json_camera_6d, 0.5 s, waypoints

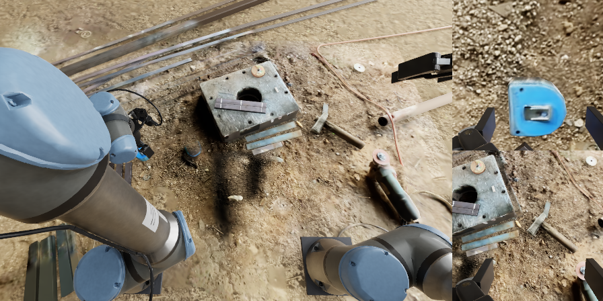R 381 -146 424, -1 -9 100, 100 -2 0, 88. L -338 1 846, -1 41 91, 83 51 -22, 87. Camera 813, 0 -38 -92
{"right": {"position": [0.381, -0.146, 0.424], "rotation": [-0.021, -0.996, -0.086, 1.000, -0.021, 0.003], "gripper": 0.088}, "left": {"position": [-0.338, 0.001, 0.846], "rotation": [0.552, -0.758, 0.347, 0.834, 0.508, -0.216], "gripper": 0.087}}

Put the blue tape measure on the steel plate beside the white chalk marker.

{"right": {"position": [0.381, -0.146, 0.424], "rotation": [-0.021, -0.996, -0.086, 1.000, -0.021, 0.004], "gripper": 0.088}, "left": {"position": [-0.338, 0.010, 0.865], "rotation": [0.552, -0.754, 0.357, 0.834, 0.507, -0.219], "gripper": 0.048}}
